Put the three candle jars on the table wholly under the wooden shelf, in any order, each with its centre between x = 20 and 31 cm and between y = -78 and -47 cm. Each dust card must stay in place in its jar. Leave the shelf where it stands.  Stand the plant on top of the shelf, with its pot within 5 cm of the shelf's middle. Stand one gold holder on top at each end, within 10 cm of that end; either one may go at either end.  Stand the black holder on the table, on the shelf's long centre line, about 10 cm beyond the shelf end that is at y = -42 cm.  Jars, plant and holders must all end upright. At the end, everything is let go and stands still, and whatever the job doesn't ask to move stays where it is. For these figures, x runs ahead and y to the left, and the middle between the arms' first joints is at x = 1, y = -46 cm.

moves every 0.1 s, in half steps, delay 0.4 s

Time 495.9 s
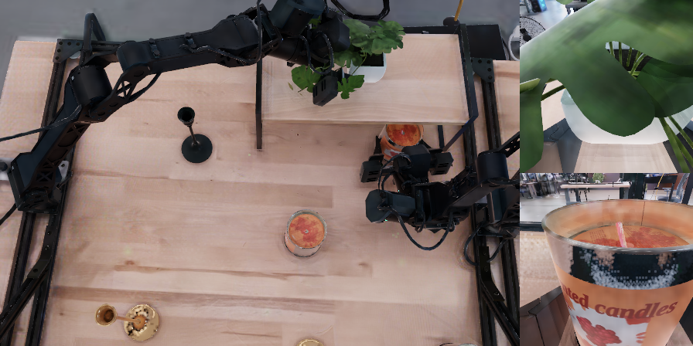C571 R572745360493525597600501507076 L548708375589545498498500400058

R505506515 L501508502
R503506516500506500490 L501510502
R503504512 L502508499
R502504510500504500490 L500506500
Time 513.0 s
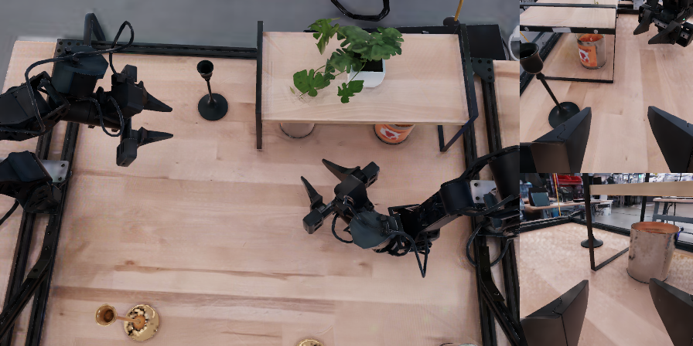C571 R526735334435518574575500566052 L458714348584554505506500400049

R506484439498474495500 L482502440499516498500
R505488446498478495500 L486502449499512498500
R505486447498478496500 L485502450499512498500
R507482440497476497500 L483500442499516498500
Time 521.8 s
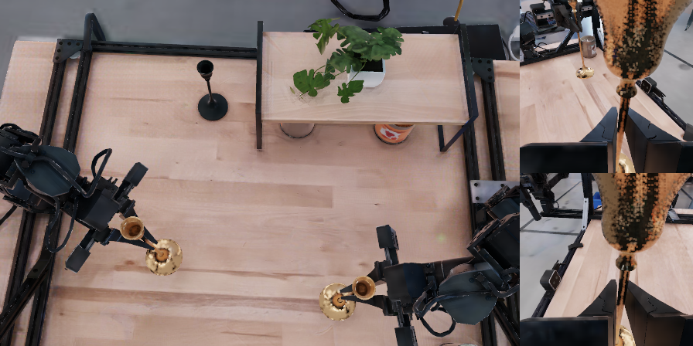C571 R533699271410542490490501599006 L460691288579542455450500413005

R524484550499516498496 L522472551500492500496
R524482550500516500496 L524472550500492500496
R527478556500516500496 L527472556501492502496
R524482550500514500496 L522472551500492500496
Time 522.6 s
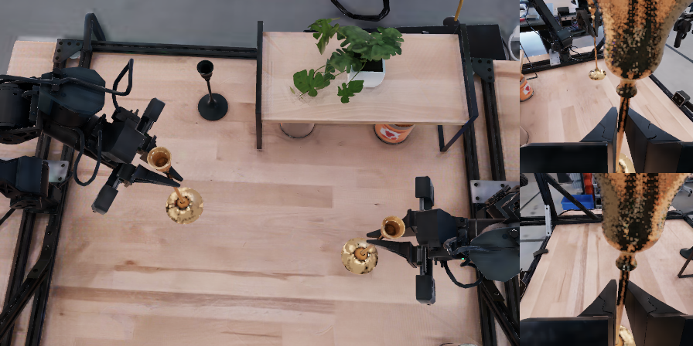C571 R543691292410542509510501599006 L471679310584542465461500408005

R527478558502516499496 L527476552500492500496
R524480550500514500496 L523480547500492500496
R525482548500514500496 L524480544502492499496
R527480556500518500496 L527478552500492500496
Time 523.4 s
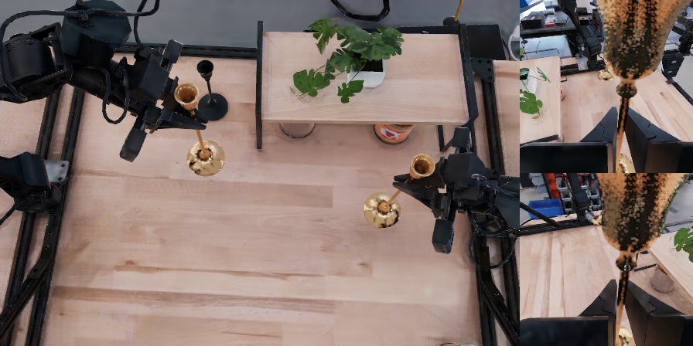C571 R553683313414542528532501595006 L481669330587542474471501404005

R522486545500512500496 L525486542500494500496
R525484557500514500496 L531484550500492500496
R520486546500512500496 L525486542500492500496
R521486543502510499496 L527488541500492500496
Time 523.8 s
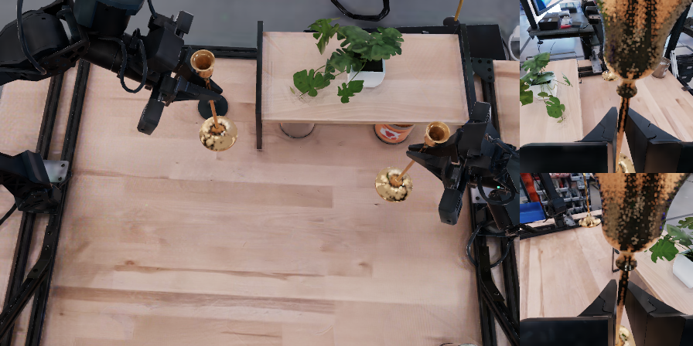C571 R558679323418542538542501591006 L486666340589541480478501403005

R527486556502514499496 L532488549500492500496
R521490548501512497496 L526492543500492500496
R520492546500512500496 L529494542500492500496
R525490557500514500496 L536492548500490500496
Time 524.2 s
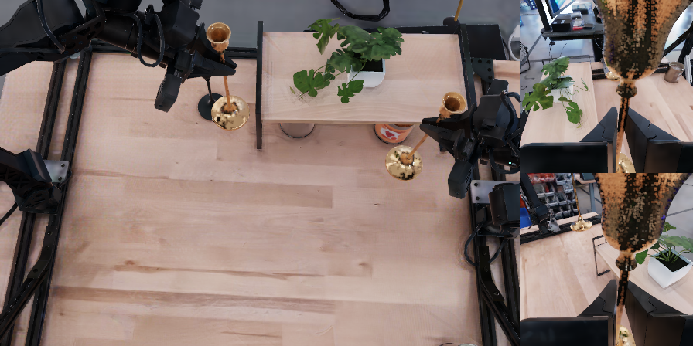C571 R563675333420541545550502587006 L491663348590541484482501402005

R520492546500510500496 L528492540500492500496
R520492546502510499496 L531496541500492500496
R523494558500514500496 L539498549500490500496
R519494548502512499496 L532500538500492500496
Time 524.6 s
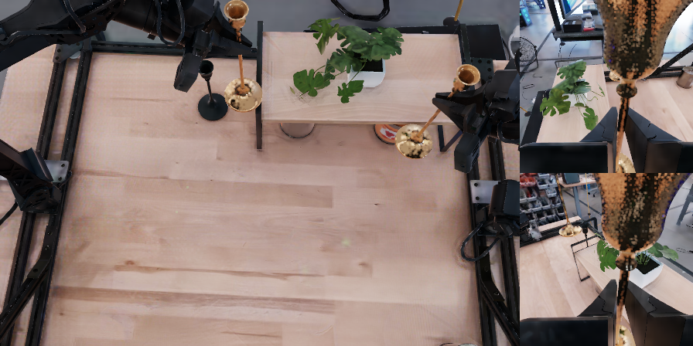C571 R568673343425540553558502581006 L497661357590541489488501401005

R518496547500510500496 L532502538500492500496
R524496559499514498496 L542502545499490498496
R518498547499510498496 L533504536500492500496
R518498547500510500496 L535512535498492501496
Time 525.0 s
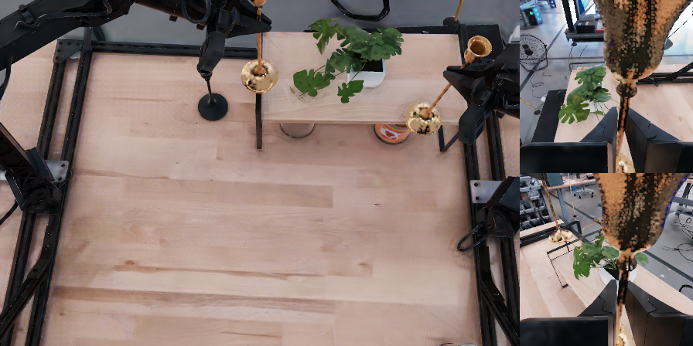C571 R573671354430540559565501576006 L505661367591542496495502400006

R524500559500512500496 L543516538499490498496
R519500548500510500496 L536516532500492500496
R516504541502508499496 L519526509
R515510539500508500496 L508538494498498501496
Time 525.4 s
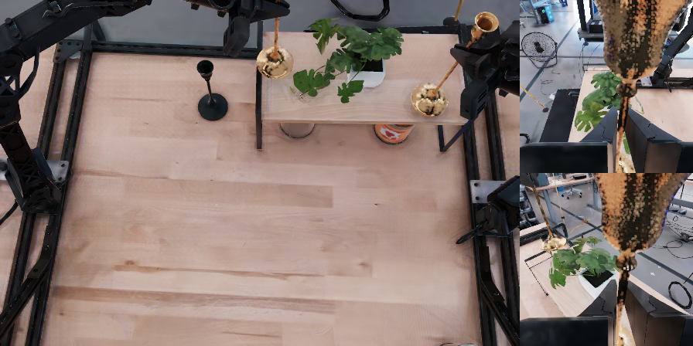C571 R576670363435540565571501570006 L511662373591541500500501400006

R518512540500508500496 L505542491
R511510530500506500496 L504532494
R506514519 L503524497
R501520508 L502520499
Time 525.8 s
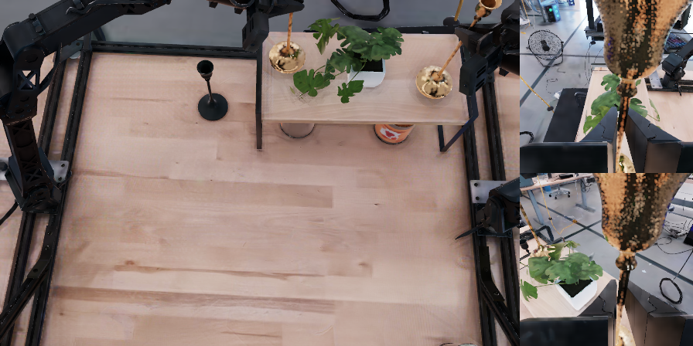C571 R580671373441541569576501565006 L517667378591542504504501400006

R500522504 L502518499
R500518504497502499496 L500516500
R501514502 L500512500
R501512502 L500512500
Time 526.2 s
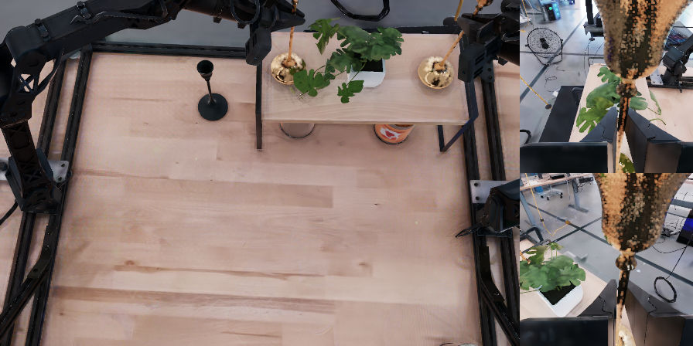C571 R582674378443541571578501562006 L517673376591542504505501400006

R501512502 L500512500
R501510502 L500510500
R501510502 L500510500
R501508502 L500506500
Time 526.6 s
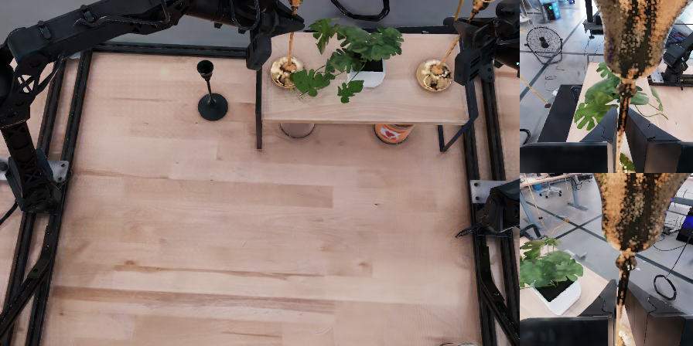C571 R582677379444542571579500562006 L517676376591542504505501400006

R499506503
R500506500
R500506500
R500506500
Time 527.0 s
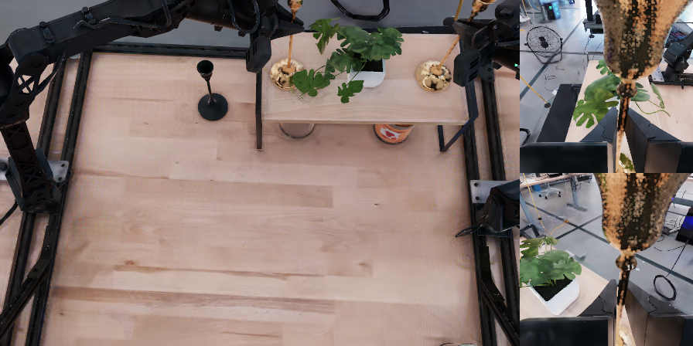C571 R582678379444541572579500561006 L517678376591542504505501400006

R500504500
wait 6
R501502502500500500520 L500500500500498500520
R501502502500500500520 L500502500500498500520
R498502501498500501515 L500500500500500500515
R498494501
R498496501
hold
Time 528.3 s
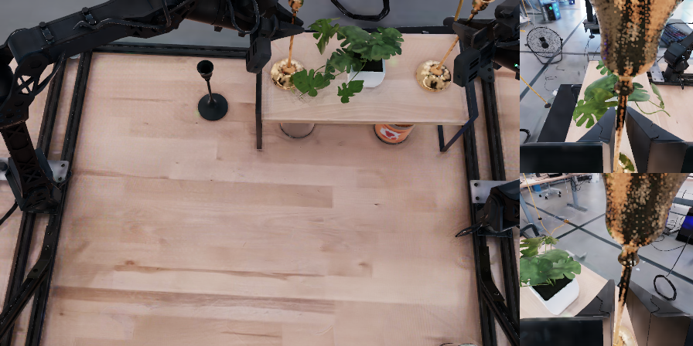C571 R582679379444542571579501561015 L517678376591541505505501400015

hold
R506498493500500500527 L500500500500500500527
R511496486500500500527 L498498501500500500527
R521492473500500500517 L498498501500500500516
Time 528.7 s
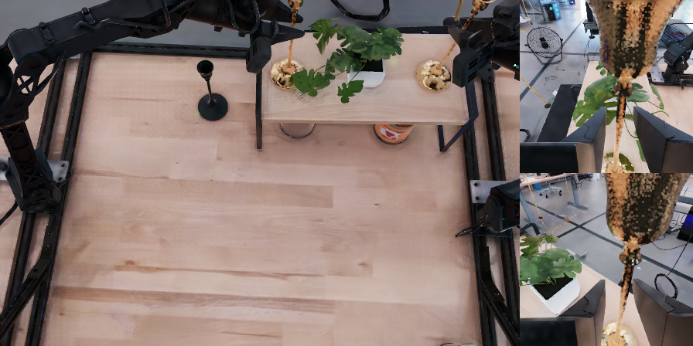C571 R582679379444542571579501562023 L517677376591541505505501400023

R527488462
R526498445499490498500 L498498501
R522510436498482496500 L496498500
R501528436495470493530 L496500500
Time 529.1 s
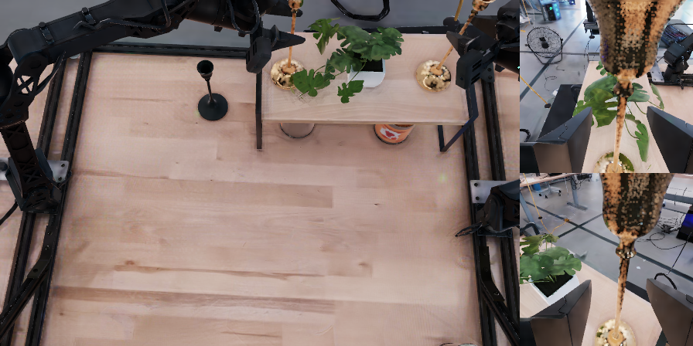C571 R584678377444542571579501561049 L517678376591541505505501400049

R485538441495462493530 L496500500
R477542442495458493519 L496500500
R480544443495460493500 L496500500
R479544442495460493500 L496500500
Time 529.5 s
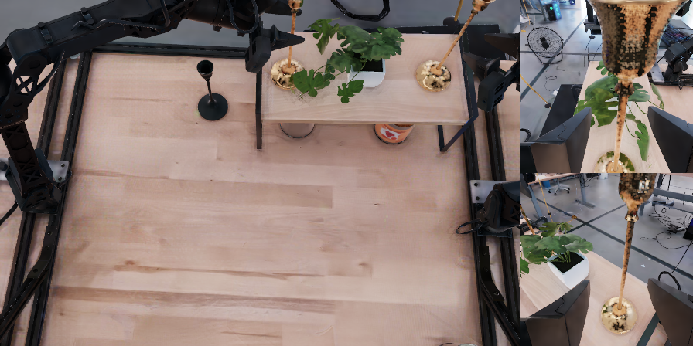C571 R588678366439543566574501568055 L517677376591541505505501400049

R479544442497460493500 L494500501
R481544443498458495500 L494498501
R481544443498458495500 L494498501
R481544443498460495500 L496500500
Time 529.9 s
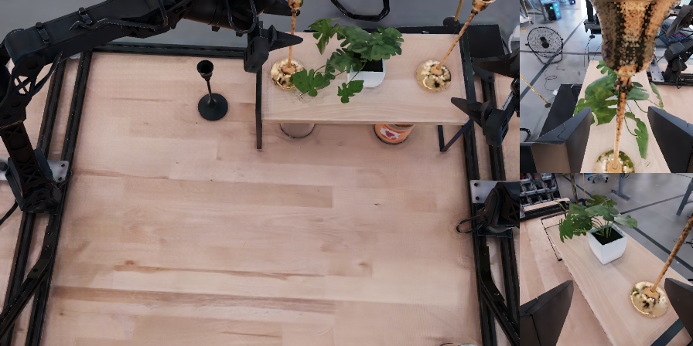C571 R584686354425547546552500585079 L516677376591541505505500400049

R481544441498460495500 L496502500
R482542440500460496500 L493500499
R482542440500458496500 L493500499
R485542441498458496500 L491498500
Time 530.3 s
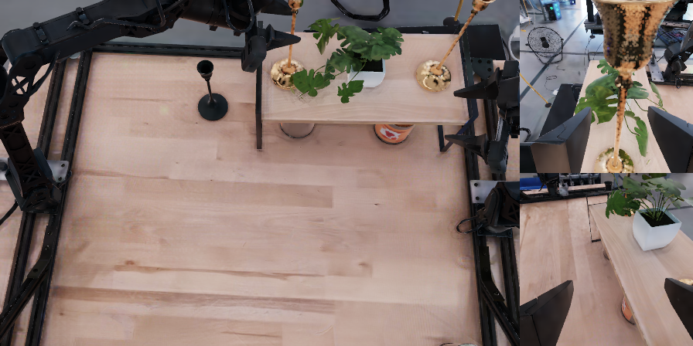C571 R580695343417552523526499597079 L515677376591541505505500400049

R487540440498458496500 L491498500
R490538443499460498500 L489500500
R490536443500460500500 L488500499
R493534444500460500500 L488498499
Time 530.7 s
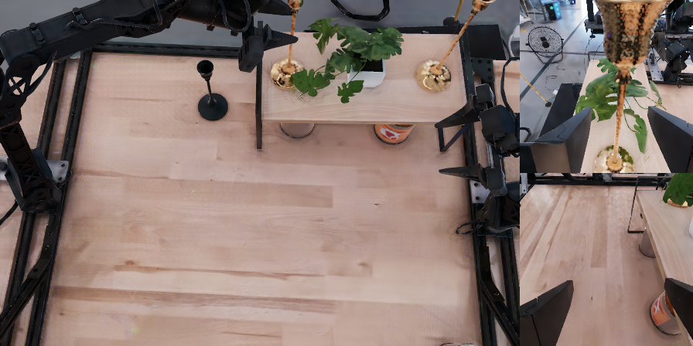C571 R577704329417555495494499600079 L514677376591541505505500400049

R495532443500458500500 L490498498
R498530446500458500500 L488498499
R499528448501458502500 L487498499
R501526447499460503500 L487498499
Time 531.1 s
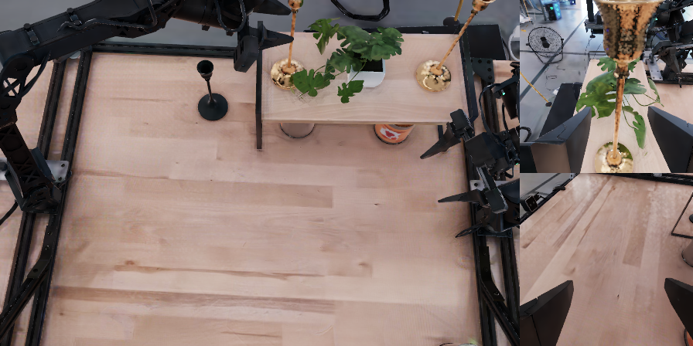C571 R575711319421556475469499595079 L512676376591541505505500400049

R503524446497460503500 L487496499
R505524446497458503500 L487496499
R505524447497458503500 L486496497
R507524447497460503500 L486496497
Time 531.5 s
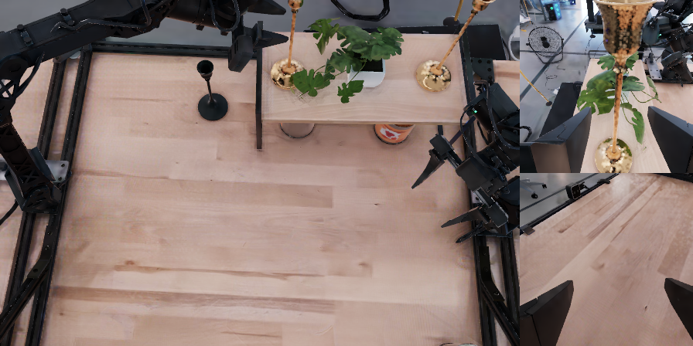C571 R575716309431555453443499582079 L510676376591541505505500400049

R509522446495460502500 L486498497
R510522443495460502500 L485498500
R512522442495458502500 L487498499
R514522442493458503500 L487494499
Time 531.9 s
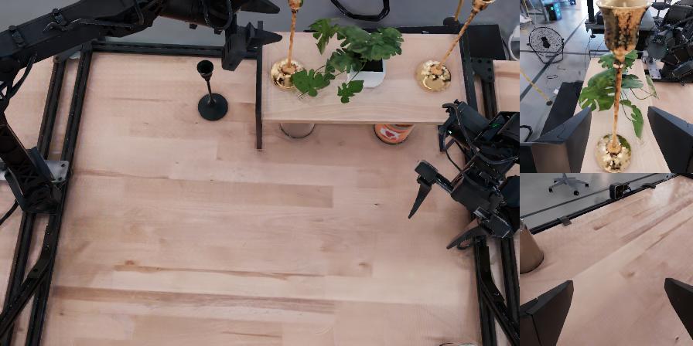C571 R576721298446553434422499562079 L508675376591541505505500400049

R513518444493460503500 L486494497
R513518444492460501500 L484496498
R514518446492460501500 L485496500
R512518447492460501500 L486494497
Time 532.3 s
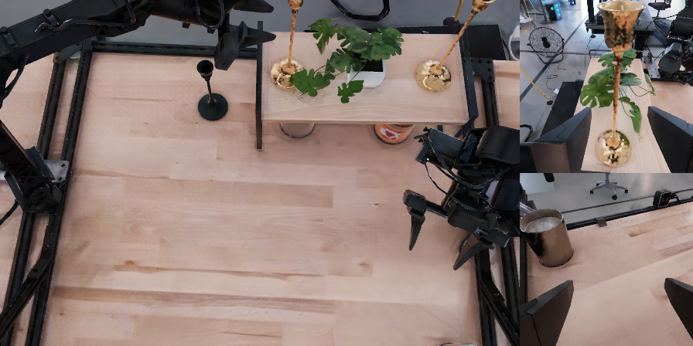C571 R578726287467549420407499538079 L505674376591541505505500400049

R512516447494460501500 L486494497
R511516449494458501500 L486492497
R511516449493458499500 L487494499
R511516449493460499500 L487494499
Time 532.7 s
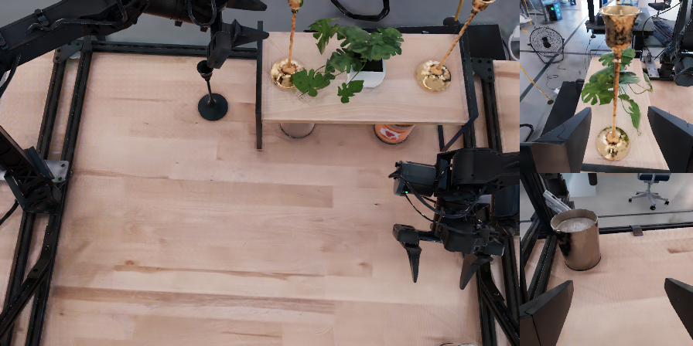C571 R581730276491544411401501511079 L502673375591541505505500400049

R510514452493462499500 L487496499
R505510472497476499500 L491496500
R505506476497480499500 L495496498
R507508475497478497500 L496498500
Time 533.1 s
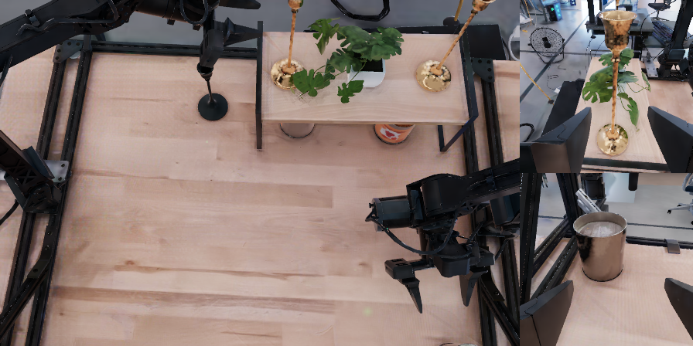C571 R583733266517540410402501482079 L500671375591541505505500400049

R506508473497478497500 L496498500
R503506481497484499500 L494498501
R503504486497488499500 L496498500
R503504488497488499500 L496500500
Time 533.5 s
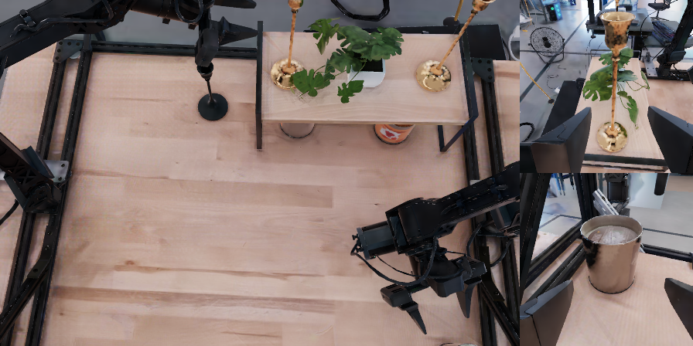C571 R584735260534537414407502464079 L498671375591541505505500400049

R501502488498490501500
R501502488500492500500 L497498499
R502502490499492498500
R502504490499492498500
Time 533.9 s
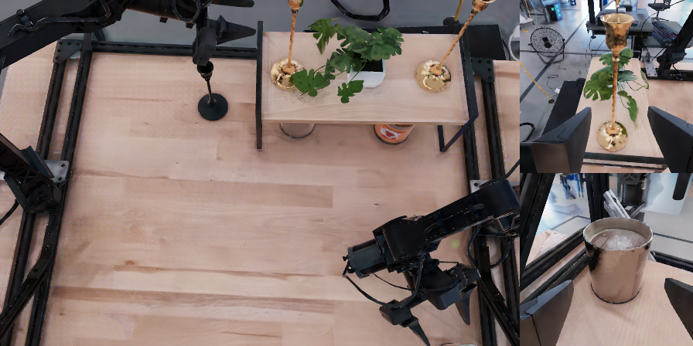C571 R585736256544535418412501453079 L497670375591541505505500400049

R500504491499492498500 L497498499
R499502494 L497498499
L498500501
hold
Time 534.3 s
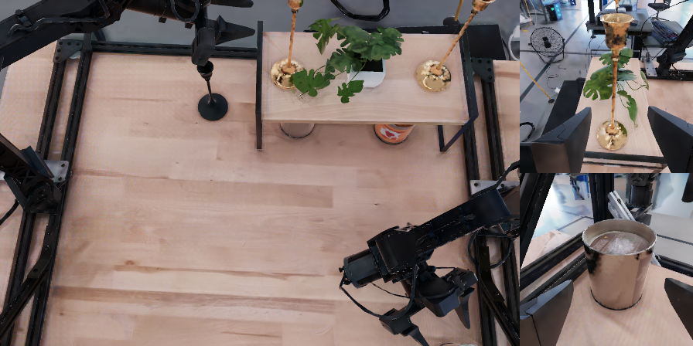C571 R586737253550534421415501447079 L497670375591541505505500400049

hold
hold
hold
R509510485495498498500
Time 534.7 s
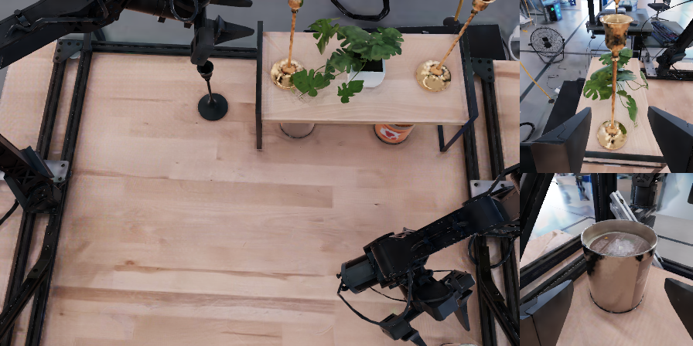C571 R586737253552534422416501445079 L497670375591541505505500400049

R517518469489500496500
R523526457486500493500
R524526459485500491500
R517516473489498494500
R511510480492500497500
R514512481494500496500
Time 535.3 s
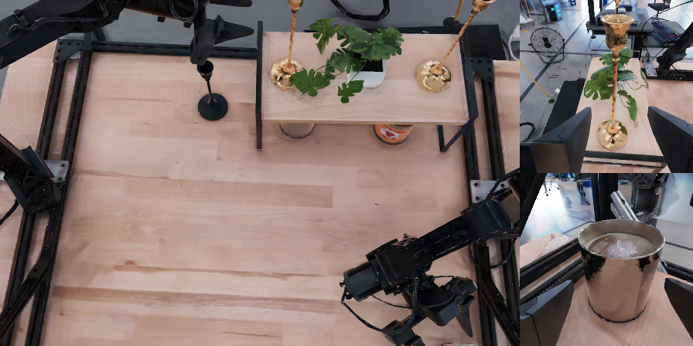C571 R588740248553528420416501445079 L496670375591541505505500400049

R514514477491500495500
R513512479492500497500
R510508487
R504504494
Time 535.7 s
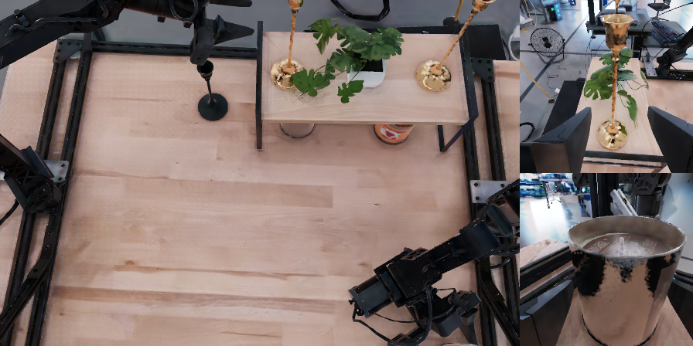C571 R591743243554522418416501445079 L496670375591541505505500400049

hold
R500500500499498498484
R500498500499498498484
R500500500500500500489
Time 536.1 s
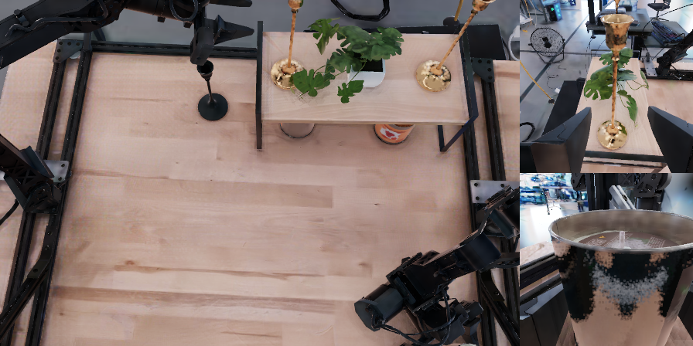C571 R593745240554518418416500445079 L496670375591541505505500400049

R500500500500500500489
R500500500500500500489
R500492500
R500486500
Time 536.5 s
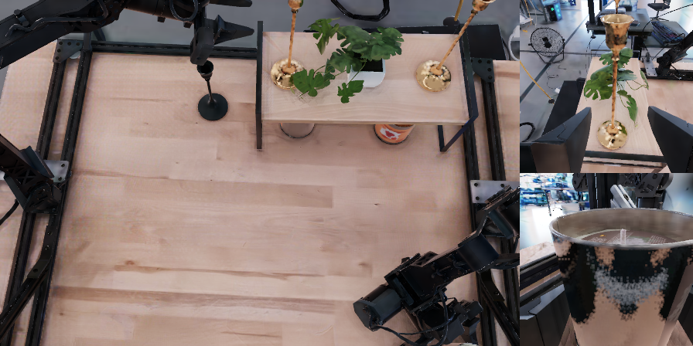C571 R593746240554517418417501445076 L496670375591541505505500400049

R500480500
R500476500
R500484500
R500494500
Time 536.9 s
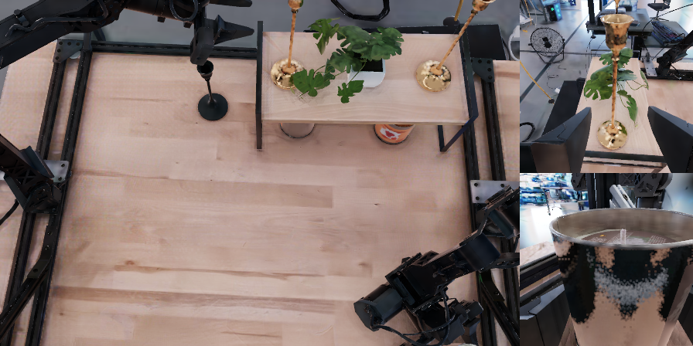C571 R593745240554518418416501445076 L496670375591541505505500400049

hold
hold
R491496508498508501490
R478496519498518501490
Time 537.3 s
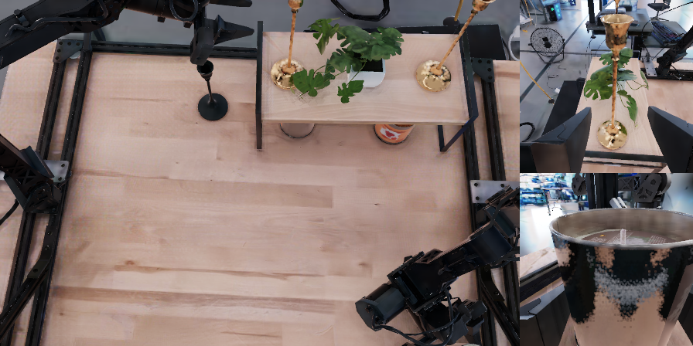C571 R593742240554518418416501445076 L496670375591541505505500400049

R462494532499530498490
R454494540501538497490
R449492544500542500490
R450492546500542500490
R448490547500542500490
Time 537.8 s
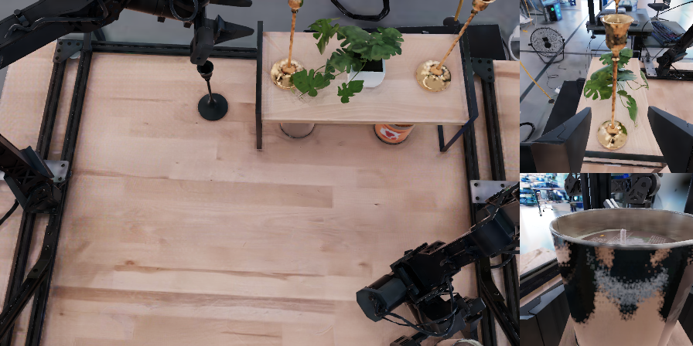C571 R590741242547517413412500452076 L496670375591541505505500400049

R448490545499540498490
R448490545499542498490
R448488545500542500490
R448486547500542500490
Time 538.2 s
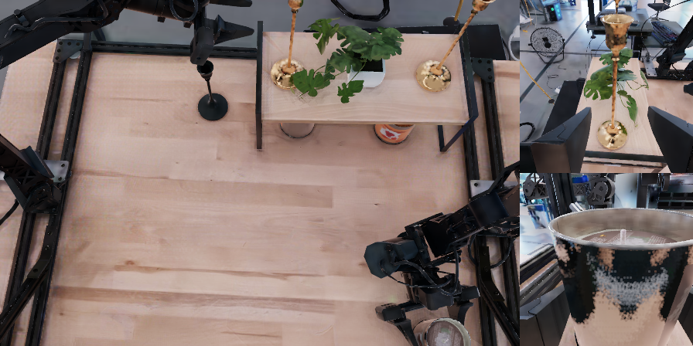C571 R580740251521517404402500479076 L496670375591541505505500400049

R447486547500542500490
R446484546500542500490
R444482546500542500490
R444480546500542500490
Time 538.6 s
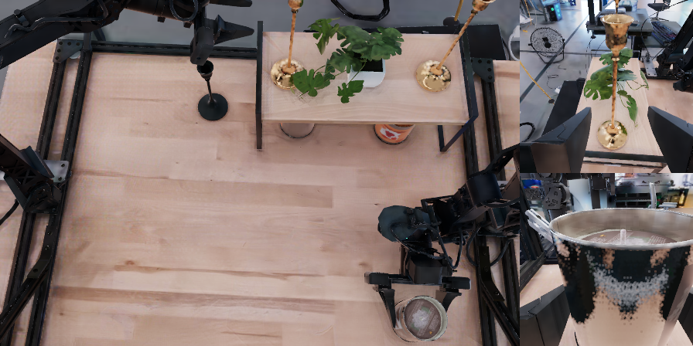C571 R570737260493517402400501508076 L496670375591541505505500400049

R447480547497542499490
R450480546498542501490
R451482548498542501490
R453484547500542500490
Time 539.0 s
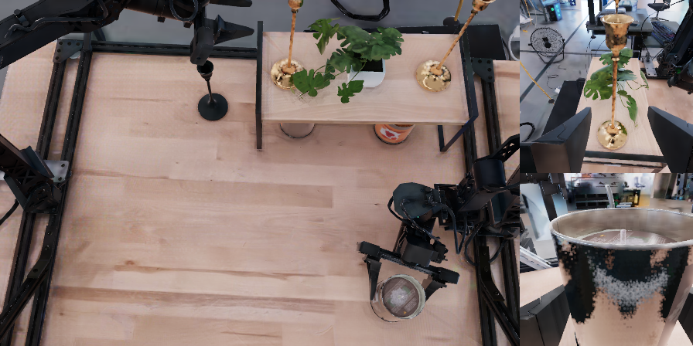C571 R559734269465517408407501536076 L496670375591541505505500400049

R454482549500544500490
R457484547498544501490
R460486548498544501490
R462486547498542501490
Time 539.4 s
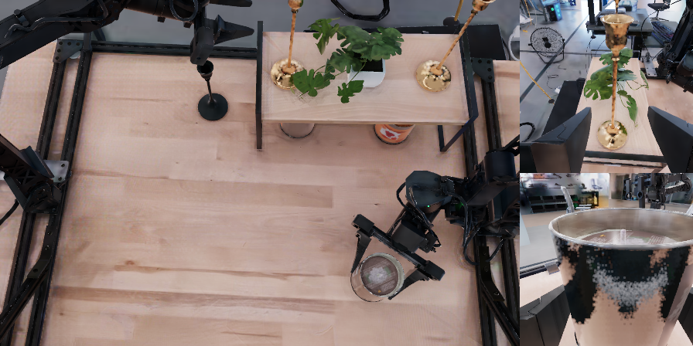C571 R549731278440517422421501561076 L496670375591541505505500400049

R464488548498542501490
R468488547498542501490
R471490548498544501490
R477494547497544499490
